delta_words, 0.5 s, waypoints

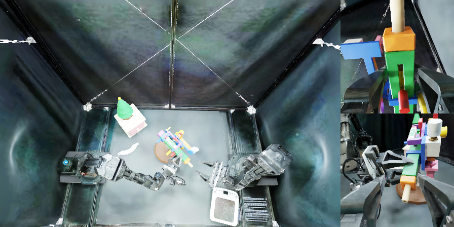R 179 1062 197, -91 -9 41, 40 9 91, 48. L 81 1108 273, 67 0 74, -24 95 22, 36. Camera 1256, 2 90 44, 100 -2 0

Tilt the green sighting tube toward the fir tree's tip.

R right 0 tipaway 0 close 1 L right 14 down 9 away 6 tipaway 2 ccw 7 tipleft 3 close 36
